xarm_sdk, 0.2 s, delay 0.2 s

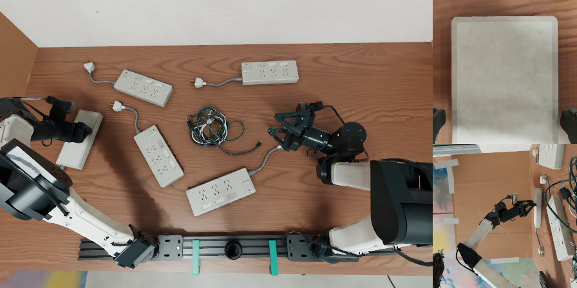R 329 -116 190, 40 91 -1, -3 1 -100, 92. L 386 539 52, 42 -12 -90, -23 -97 2, 92. Camera 75 31 788, 32 3 -95, 0 -100 -3
right.set_servo_cartesian([329.1, -116.0, 190.4, -90.3, 1.5, -23.9])
right.set_gripper_position(845)
left.set_servo_cartesian([386.5, 538.9, 51.6, 178.5, -25.6, -12.5])
left.set_gripper_position(844)

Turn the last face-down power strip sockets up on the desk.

right.set_servo_cartesian([329.0, -116.0, 190.3, -90.3, 1.6, -23.9])
right.set_gripper_position(850)
left.set_servo_cartesian([384.1, 537.6, 39.0, 177.5, -24.5, -11.9])
left.set_gripper_position(850)
